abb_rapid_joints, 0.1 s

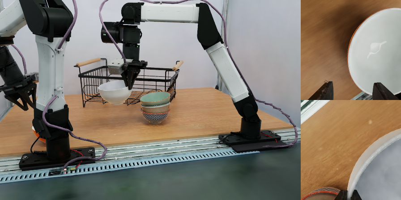R joints 65 121 123 -89 -6 -78, 159 74 170, -8 8 -99, 61 80 2, 4. L joints 45 82 61 -80 17 74, 169 399 120, 7 -34 -94, -48 -84 27, 33. Camera -742 226 371, 94 -24 -26, -24 -97 0
T_ROB_R: MoveAbsJ [65.4,120.9,122.9,-89.5,-5.6,-77.9], vmax, fine, tool0;
T_ROB_R: g_MoveTo 3.8;
T_ROB_L: MoveAbsJ [44.7,81.7,60.6,-80.1,17.2,74.1], vmax, fine, tool0;
T_ROB_L: g_MoveTo 32.8;

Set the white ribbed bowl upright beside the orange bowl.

T_ROB_R: MoveAbsJ [68.5,130.6,130.4,-85.3,-12.3,-89.7], vmax, fine, tool0;
T_ROB_R: g_MoveTo 0.0;
T_ROB_L: g_MoveTo 33.0;
